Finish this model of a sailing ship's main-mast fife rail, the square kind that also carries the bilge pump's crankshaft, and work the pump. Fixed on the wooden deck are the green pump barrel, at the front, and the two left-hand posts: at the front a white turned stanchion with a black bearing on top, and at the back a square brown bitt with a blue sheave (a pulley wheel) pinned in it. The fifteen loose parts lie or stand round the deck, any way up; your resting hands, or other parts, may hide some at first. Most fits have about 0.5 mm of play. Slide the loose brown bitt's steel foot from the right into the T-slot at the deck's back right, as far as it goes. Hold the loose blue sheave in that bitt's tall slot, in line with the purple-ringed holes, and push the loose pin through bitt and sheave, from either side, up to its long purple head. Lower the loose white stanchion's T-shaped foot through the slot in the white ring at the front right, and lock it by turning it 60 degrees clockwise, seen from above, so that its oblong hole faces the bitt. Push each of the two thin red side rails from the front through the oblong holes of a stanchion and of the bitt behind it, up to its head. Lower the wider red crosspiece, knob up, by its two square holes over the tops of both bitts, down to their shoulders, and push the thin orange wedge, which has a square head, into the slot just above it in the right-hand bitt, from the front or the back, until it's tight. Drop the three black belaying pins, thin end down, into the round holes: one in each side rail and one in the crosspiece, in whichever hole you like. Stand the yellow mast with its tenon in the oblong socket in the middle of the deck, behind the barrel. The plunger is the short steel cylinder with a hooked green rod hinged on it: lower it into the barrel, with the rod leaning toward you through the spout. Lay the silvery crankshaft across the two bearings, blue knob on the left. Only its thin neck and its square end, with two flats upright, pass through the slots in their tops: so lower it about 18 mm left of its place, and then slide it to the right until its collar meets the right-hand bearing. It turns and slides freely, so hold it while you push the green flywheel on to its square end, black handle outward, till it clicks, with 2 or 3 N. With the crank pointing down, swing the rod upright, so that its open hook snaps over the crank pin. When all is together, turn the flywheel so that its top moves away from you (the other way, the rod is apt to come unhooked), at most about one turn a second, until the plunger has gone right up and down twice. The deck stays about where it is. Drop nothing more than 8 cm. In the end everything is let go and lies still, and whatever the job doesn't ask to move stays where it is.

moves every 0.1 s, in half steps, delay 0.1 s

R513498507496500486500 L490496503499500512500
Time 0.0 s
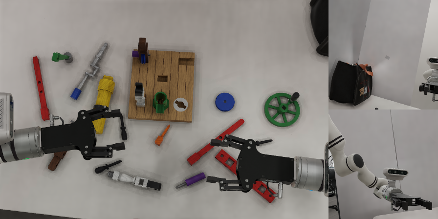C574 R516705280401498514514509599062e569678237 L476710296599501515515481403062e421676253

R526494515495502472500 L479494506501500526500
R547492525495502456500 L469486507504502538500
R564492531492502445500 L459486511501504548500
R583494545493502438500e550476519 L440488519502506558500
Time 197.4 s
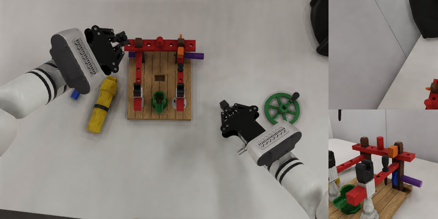C574 R527743319450543575583500555000e577680211 L476704341556554563545544423011e410676242

L503516530482482448490
L503518524485486457490
L504518518486488463490
L505520511489492469490
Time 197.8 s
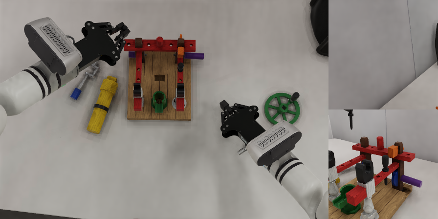C574 R527743319450543575583500555000e577680211 L477708346564541565565516426011e414678240

L505522511489494471490
L505528508492496481490
L506532503497498490490
L506520499
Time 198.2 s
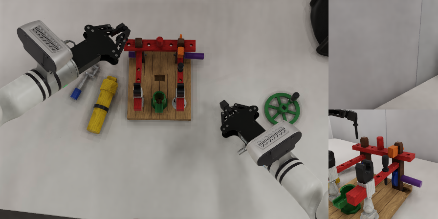C574 R527743319450543575583500555000e577680211 L477714349567535565569501428011e417679241

L504504500e494498501
L502496500e490496501
hold
hold
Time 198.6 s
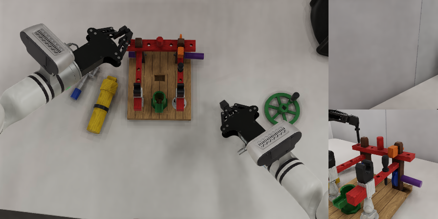C574 R527743319450543575583500555000e577680211 L478716348568534565569500428011e418679242

hold
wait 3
L502500498498500502490
hold
hold
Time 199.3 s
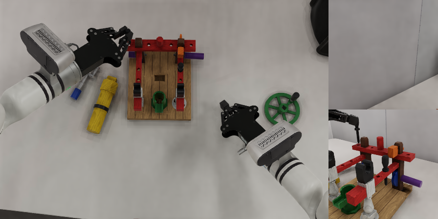C574 R527743319450543575583500555000e577680211 L478715348568535565569500428011e417679241

hold
hold
L500504500
L500508500
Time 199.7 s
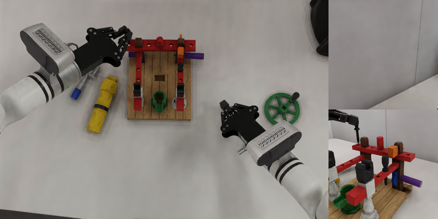C574 R527743319450543575583500555000e577680211 L477716348567535565569500428011e417679241

L500508500
L504506500e490496503
L504506500e489494505
L498506502
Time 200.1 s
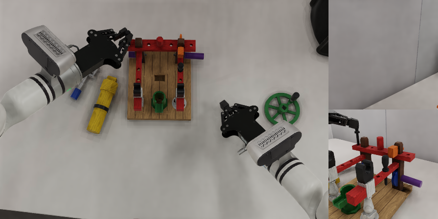C574 R527743319450543575583500555000e577680211 L477717348567535565570500428011e417679242

L502506500
L502508500
L502506500
hold
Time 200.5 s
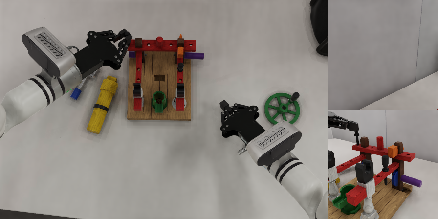C574 R527743319450543575583500555000e577680211 L477719348567535565570500428011e417679242

hold
hold
L502508500
L502516500
L502514500
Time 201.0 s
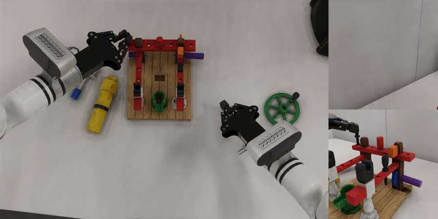C574 R527743319450543575583500555000e577680211 L477720348567535565570500428011e417679242

L502510500
L502510500
L502512500
L502506500e490496505
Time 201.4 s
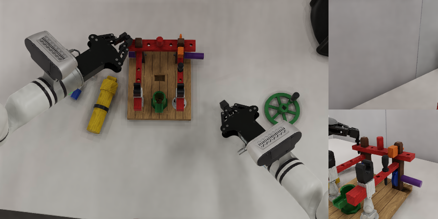C574 R527743319450543575583500555000e577680211 L477723348567535565570500428011e418679243

L502506500e488494503
L500506500
L502504500
hold
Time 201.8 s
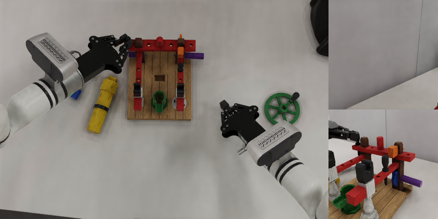C574 R527743319450543575583500555000e577680211 L477725348567535565570500428011e418679243

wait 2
L500500500
hold
L500500500500500500514
L500500500500500500509
L500500500500500500506
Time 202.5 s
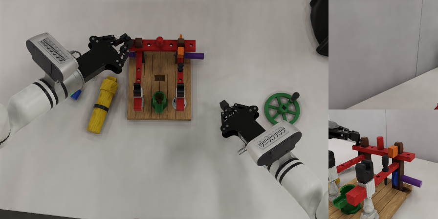C574 R527743319450543575583500555000e577680212 L477725348567535565570500428016e418679243

hold
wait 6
R495488507495488494500 L493490493
R490478515491478491500 L484478484
R493462531494464483500 L471468475
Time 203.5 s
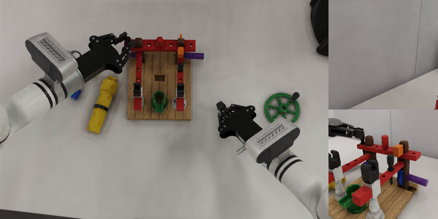C574 R525742319446546571580502560000e582677217 L477722347568534565569499428020e416678242

R494458533492454481500 L467462471
R490452537492452481500 L491452469499506508500
R488452534492454485500 L514448466495512513500
R485462524493462491500 L543456453496518517500
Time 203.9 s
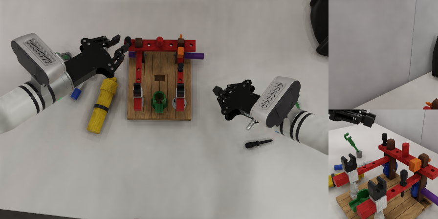C574 R522735324434557548558499581000e593663239 L476713341569537562567498426020e408676237

R486468520495472494500 L558472443498520518500
R487482507498484496500 L579492429498524518500
R488492501 L586508424496524517500
R498502496 L590526420494524515500
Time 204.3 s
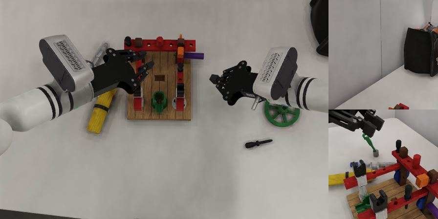C574 R520730328429561535545500590000e589656251 L490708327573547550556502417020e403672240

R500502498 L592534421495522513500
L592544421495522511500e558532500
L592548423495522511500e563532501
L588562426493520509500
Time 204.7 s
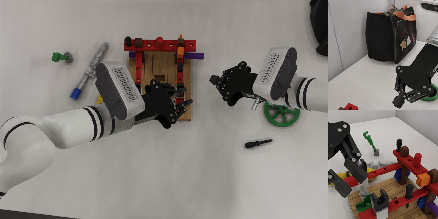C574 R520730327429562535544500590000e589656251 L509716311575556536541503409020e411676242

L583570431495522509500
L568582444495520509500
L561584453495520507500
L543570467496514504500e526494533
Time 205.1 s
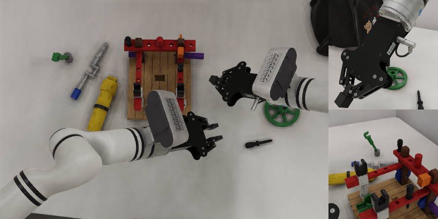C574 R520730327429562535544500590000e589656251 L524733298575563522527501404020e421679245

L532552478498510502500e516490534
L512526497
L504504502
L502496502
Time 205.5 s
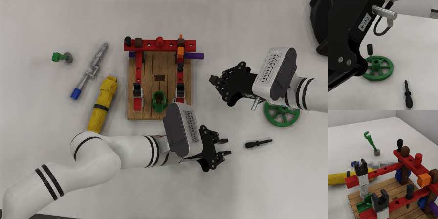C574 R520730327429562535544500590000e589656251 L529742294575564516520500402020e425678250

hold
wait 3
L523510506
L545520511
L557518508
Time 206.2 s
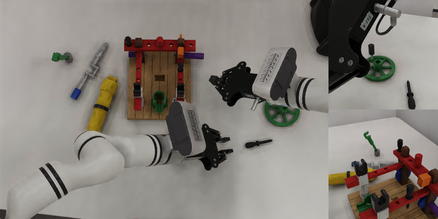C574 R520730327429562535544500590000e589656251 L531744295574565516521500402020e427678251

L551514506e540488534
L541514504e530484537
L521506508
L515508504
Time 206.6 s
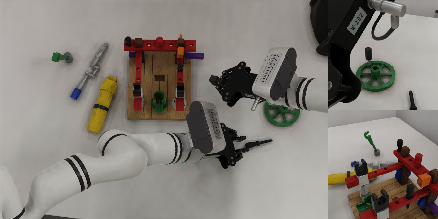C574 R520730327429562535544500590000e589656251 L539748296575564516521500402020e435677256

L514516500
L514514500e516490518
L514510500e512488521
L509508505
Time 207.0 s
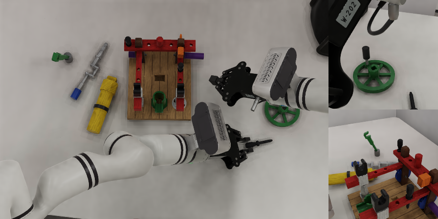C574 R520730327429562535544500590000e589656251 L542751296575564516520500402020e438676258

L506508503
L508508499
L508510501
L508506499e511492511
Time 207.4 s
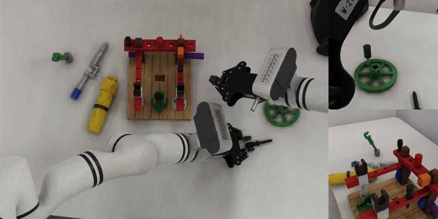C574 R520730327429562535544500590000e589656251 L543753297575564516520501402020e440675259

L506500497e504492514
hold
L498500502500500500481
L500502500498500500481
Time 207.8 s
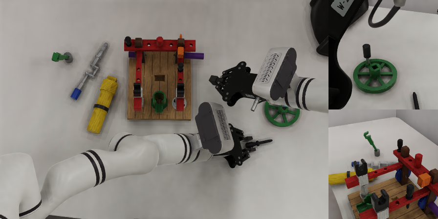C574 R520730327429562535544500590000e589656251 L544753297575564516521500402015e441674260

L500502500498500500491
L500502498500502500491
L500502498500500500491
hold
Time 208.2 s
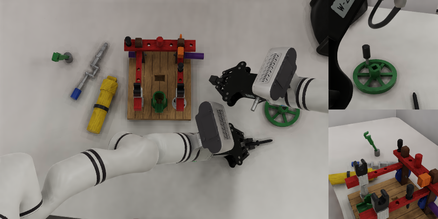C574 R520730327429562535544500590000e589656251 L544753297575564516520500402010e441674260

hold
hold
hold
hold
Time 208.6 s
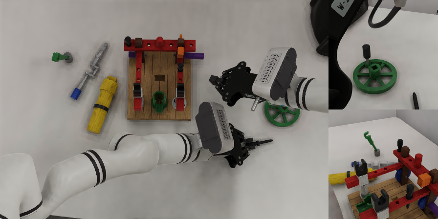C574 R520730327429562535544500590000e589656251 L544753297575564516521500402010e441674260

L500490500
L500480500
L496464502510508499491
L492456501516512498491
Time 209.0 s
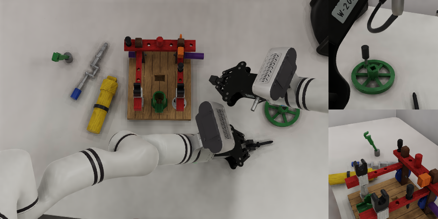C574 R520730327429562535544500590000e589656251 L544751296575564515520499402010e439673262

L477462494528520497491e448482520
L467468492542528495491e439480517
L454466499546530495491
L450460503550532497491
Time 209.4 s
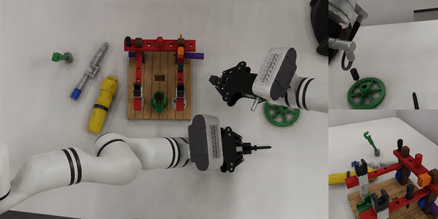C574 R520730327429562535544500590000e589656251 L539743293579559515502522402010e429670265

L445460516550530500491e432494481
L444458522553532502491e429522443
L433464515549530507491e430510451
L428468518551528510491
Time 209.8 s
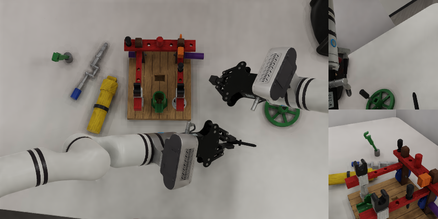C574 R520730327429562535544500590000e589656251 L529735295582554517479557420011e416667263

L430466536554526514491
L432468538552524516491
L432466542554526518491
L430468544553526520491
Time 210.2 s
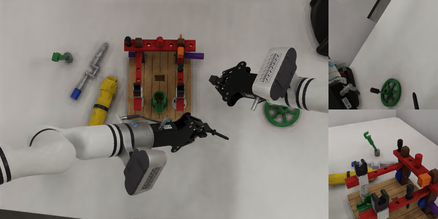C574 R520730327429562535544500590000e589656251 L516728301581555522458579455011e405662261

L433468546551524523491
L434468543549524525491
L439468547552524531491
L441470551550524533491
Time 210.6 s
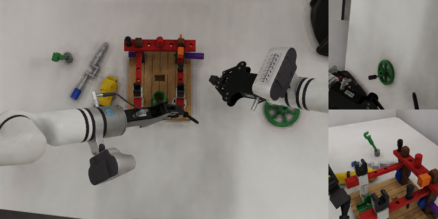C574 R520730327429562535544500590000e589656251 L502723309575560528439579494011e397653262

L445474552552526537491e482474500
L447478552547522539491e489490493
L455486547541520544491
L459490551539518546491
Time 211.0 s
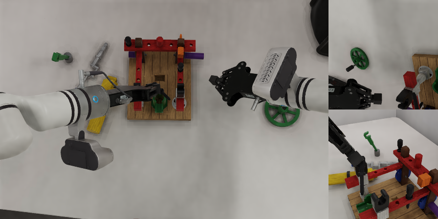C574 R520730327429562535544500590000e589656251 L490718320563568538422555530011e394647263

L470488556537518548491
L476490553534516551491
L487490544527512543491
L494494535520510536491
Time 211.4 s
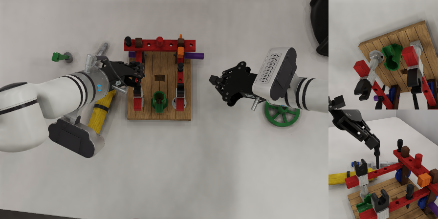C574 R520730327429562535544500590000e589656251 L482717331541576550413516548011e399645269

L500512520512506521491
L505526511507504509491
L506520499
L508502497
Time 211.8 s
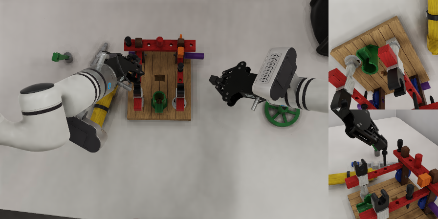C574 R520730327429562535544500590000e589656251 L481721335532577555414499551011e404647273

L508496499e502508496
L506496499
L504498498
L504498500
